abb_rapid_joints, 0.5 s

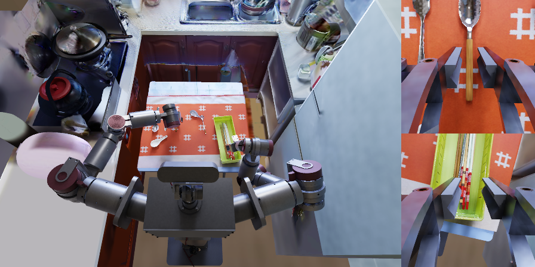R joints 136 -114 -91 -122 -41 138 -23, 333 -219 131, 44 -2 -90, 26 -95 15, 27. L joints 3 91 14 -51 -78 66 -76, 550 122 20, 35 1 -94, 3 -100 0, 21. Camera -200 -30 1222, 49 0 -87, 1 -100 1
T_ROB_R: MoveAbsJ [136.3,-114.2,-91.4,-121.6,-40.7,137.5,-22.5], vmax, fine, tool0;
T_ROB_R: g_MoveTo 26.6;
T_ROB_L: MoveAbsJ [2.9,90.7,14.4,-51.3,-78.1,66.4,-75.8], vmax, fine, tool0;
T_ROB_L: g_MoveTo 20.6;

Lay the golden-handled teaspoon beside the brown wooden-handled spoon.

T_ROB_R: MoveAbsJ [137.2,-114.5,-90.4,-108.9,-32.5,126.6,-9.9], vmax, fine, tool0;
T_ROB_R: g_MoveTo 18.2;
T_ROB_L: MoveAbsJ [-3.1,88.1,10.9,-56.5,-80.2,72.6,-75.9], vmax, fine, tool0;
T_ROB_L: g_MoveTo 21.9;
